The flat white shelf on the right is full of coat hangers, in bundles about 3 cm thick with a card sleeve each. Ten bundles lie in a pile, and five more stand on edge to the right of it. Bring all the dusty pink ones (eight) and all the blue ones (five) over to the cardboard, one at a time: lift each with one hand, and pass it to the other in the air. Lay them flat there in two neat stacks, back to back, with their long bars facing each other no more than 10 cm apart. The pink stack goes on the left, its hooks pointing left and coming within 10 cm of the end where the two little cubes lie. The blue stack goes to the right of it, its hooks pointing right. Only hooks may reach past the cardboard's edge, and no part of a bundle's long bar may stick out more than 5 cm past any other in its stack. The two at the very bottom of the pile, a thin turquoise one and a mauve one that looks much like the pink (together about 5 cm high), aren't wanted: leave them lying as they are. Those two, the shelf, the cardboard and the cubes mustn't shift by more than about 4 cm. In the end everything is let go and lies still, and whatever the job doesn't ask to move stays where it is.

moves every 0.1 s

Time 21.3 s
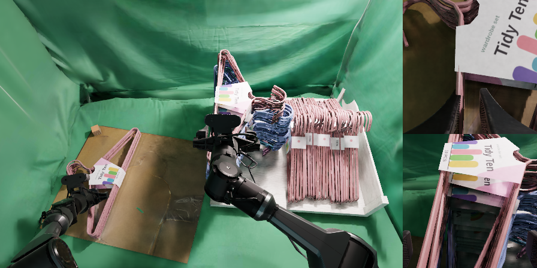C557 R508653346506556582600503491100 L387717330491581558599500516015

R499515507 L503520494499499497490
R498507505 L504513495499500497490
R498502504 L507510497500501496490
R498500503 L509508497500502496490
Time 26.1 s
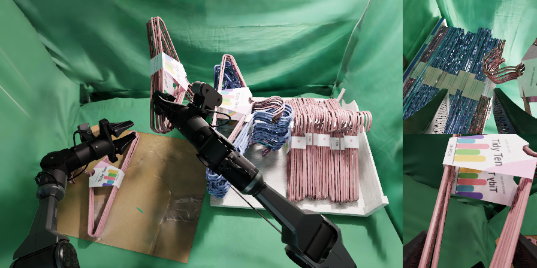C557 R467630355440524576549587512069 L435658355568527568508405529040

R488466498507492521490 L519467513501500484500
R488468497507492521490 L518468512501500485500
R488466497507492521490 L517469512501500485500
R491458493509493518490 L512475509501499489500
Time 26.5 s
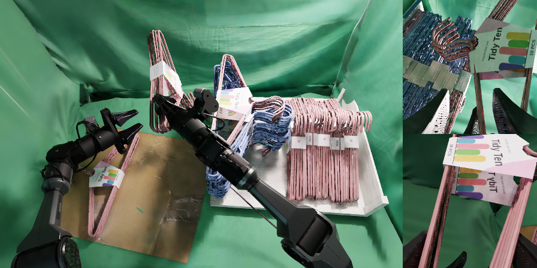C557 R463641361436522574535594503069 L441649359573514567490405531040

R493452490511493516490 L510478508501499491500
R494447488511493516490 L508479508501499492500
R495443487512493515490 L507480508501498492500
R495443487512493515490 L505482508501498493500
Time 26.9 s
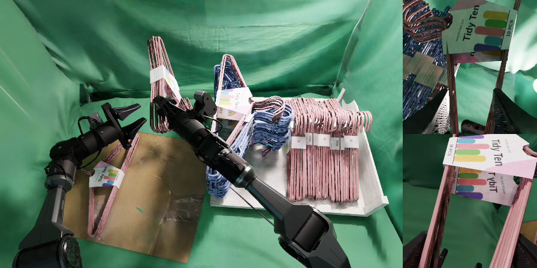C557 R461645363434520573529596499069 L445644360574508567481407532040

R496443486512494514490 L504484508501498494500
R496443486513494514490 L503485508502498495500
R496443486513494513490 L503485507502498496500
R496443487513494513490 L503485507501498496500
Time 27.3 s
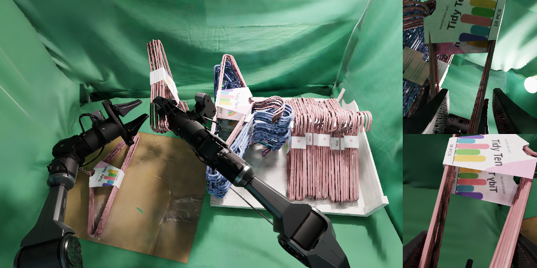C557 R460647363433519572524597496069 L446642361574504567476408532040

R496441487514494512490 L503486506501498496500
R497439485514494512490 L501489505501498498500
R497437483514494511490 L499491504502497499500
R498436482514495510490 L499493504502497500500
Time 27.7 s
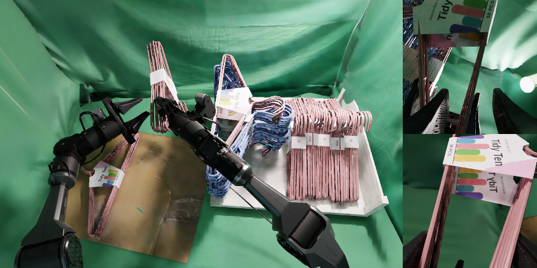C557 R460649364433519572523597495069 L447640362574502567474409532040

R498435483515495510490 L499493504
R498435483515495510490 L499494503
R499440484514495509490 L499494503
R500450486512496507490 L499494502
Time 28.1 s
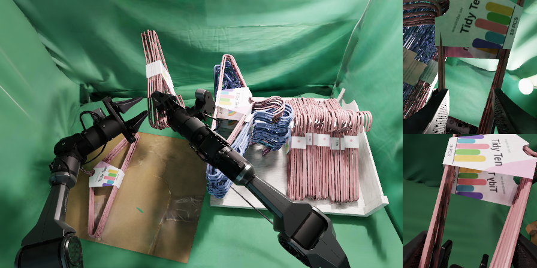C557 R459639363430510571517598503069 L447640363573502568473409532040

R500467489508497505490 L499495501
R499486494503498502490 L500496500
R498503499 L500497499
R497512502 L500498499
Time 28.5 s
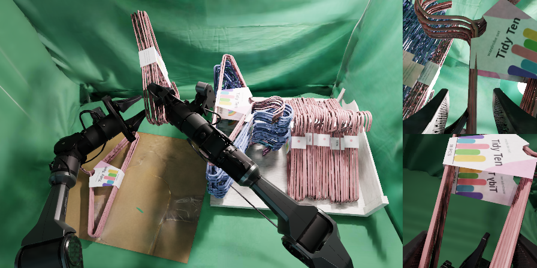C557 R459629360428501570513598512069 L447639363573502569473409531040

R498512503497501499490 L500498499
R498511503
R499510503
R499508502
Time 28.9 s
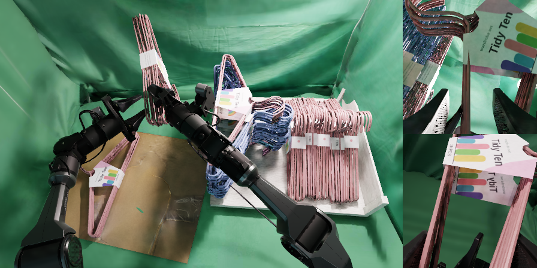C557 R459632361429503570513599509069 L447639363573501569473409530040

R500505501
hold
hold
R500497500
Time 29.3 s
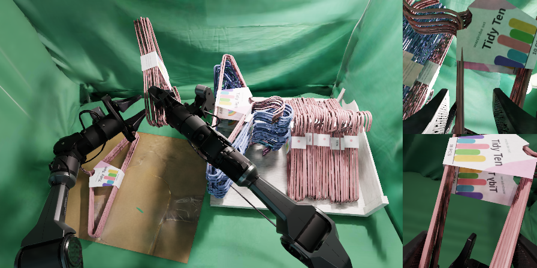C557 R459633361429504570514599508069 L447639363573501569473409530040

R500497500
R500497500 L508499502499501499500
R500497500 L517498503498501499500
R500497499 L525499509497501499500
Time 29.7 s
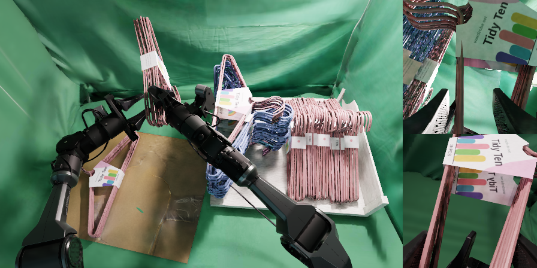C557 R459633361429504570514599509069 L450638363573501568473409530040

L528502515495501499500
L524506519495500499500
L518512521495500500500
L511513518496499501500
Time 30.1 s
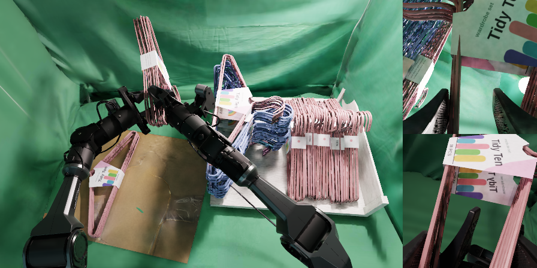C557 R459633361429504570514599509069 L458637368574502567472410533040

L507512515497500501500
L504510509
L502509506
L501509504
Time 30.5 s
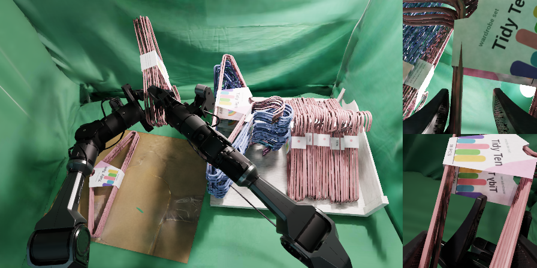C557 R459633361429504570514599509069 L459638370574502567472410533040

L500508503
L500508503498500501460
L500508503498500501460
L500507503498500501475
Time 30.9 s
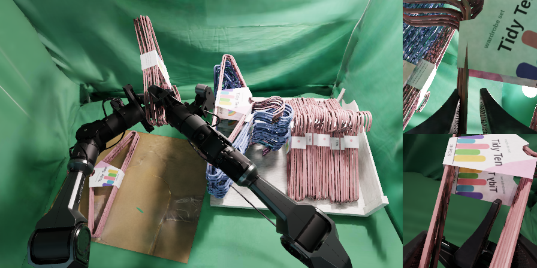C557 R459632361429504570514599509069 L460639370574503567473410534016

L499504502499499500486
L499504502499499500486
L499504502499499500486
R499501500500499500532 L499501501
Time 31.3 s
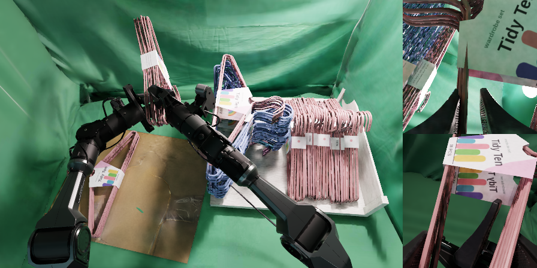C557 R459632361429504570514599509071 L460639370575503567473410535016

R499501500500499500532 L499498500500499500490
R508504497499500499526 L497489498504499503490
R517512496496501499506 L496477493509500507490
R522502494498503496500 L489472486513500515490
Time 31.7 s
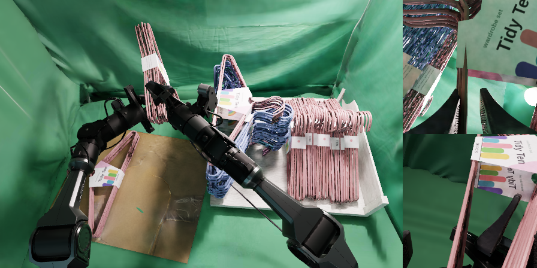C557 R461628358427501569513598513100 L459641372573507568474411538016

R523491494500506493500 L482469481516500520490
R524492495501509487500 L476478478515501524490
R528495495501511482500 L471490476514502526490
R525516499497511478500 L472498475511502525490
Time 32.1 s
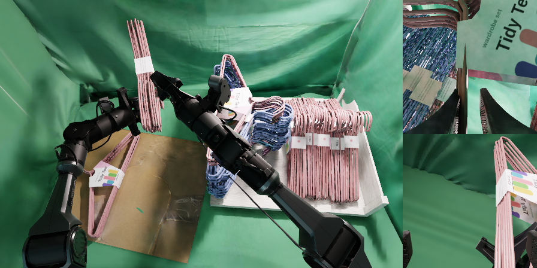C557 R469614352431497572520595522100 L450644368570521568496405532016

R519537503493511476500 L473501474510503524490
R512546508491509480500 L481497478508503518490
R510550509490509481500 L482499478507503517490
R511552509490509479500 L480502478507503517490
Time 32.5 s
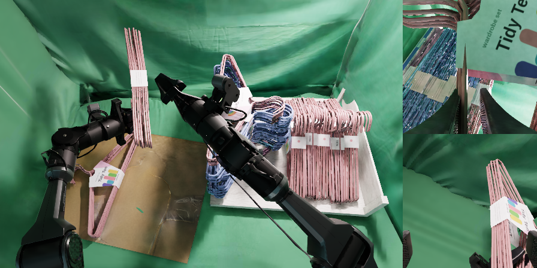C557 R474614350436506576535591522100 L442651363566535566517407532016

R511552510490509480500 L481501480507503516490
R512553509490509479500 L479502480507503517490
R513553508491509479500 L477504480507503518490
R513553508491508479500 L478503481507503517490
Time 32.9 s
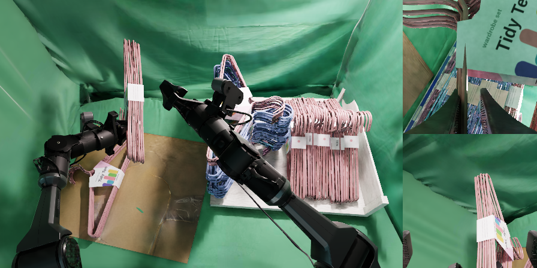C557 R478618349441515579549585519100 L434660358561547564534412532016

R514553508491508479500 L477504481507503517490
R515553508490508479500 L476505481506503517490
R515552507490509480500 L477503482506503516490
R516551507491509479500 L476503482506503517490
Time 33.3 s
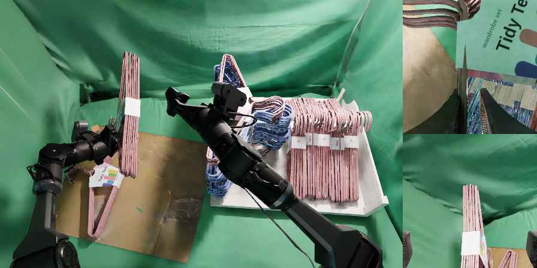C557 R482622348447524582561578517100 L426668353554557562550419531016

R517551506491509478500 L474504483506503518490
R517550506491508479500 L475502485506503517490
R518550506491509479500 L473503486507502517490
R519550505491509478500 L469504486507501518490
